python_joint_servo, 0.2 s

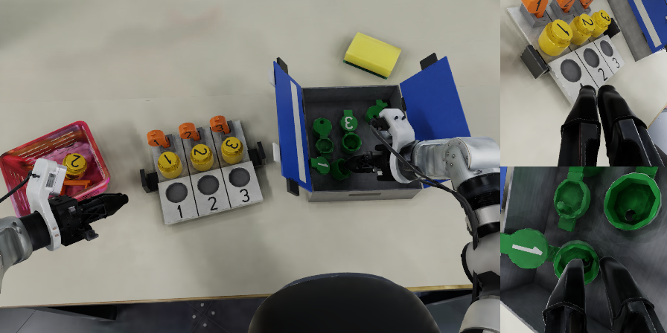R joints -70 -50 42 45 74 63 29, 364 -143 32, 33 58 -75, 25 -82 -52, 16. L joints -20 89 -14 17 -87 40 -55, 287 246 118, 52 -71 -48, -41 -70 58, 0. Camera 76 54 682, 41 -2 -91, -4 -100 0
right.servo_j([-1.218, -0.865, 0.732, 0.788, 1.283, 1.103, 0.513])
right.gripper.move(0.016)
left.servo_j([-0.343, 1.553, -0.244, 0.301, -1.511, 0.694, -0.956])
left.gripper.move(0.000)

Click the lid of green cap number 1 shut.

right.servo_j([-1.210, -0.842, 0.737, 0.816, 1.271, 1.081, 0.512])
right.gripper.move(0.017)
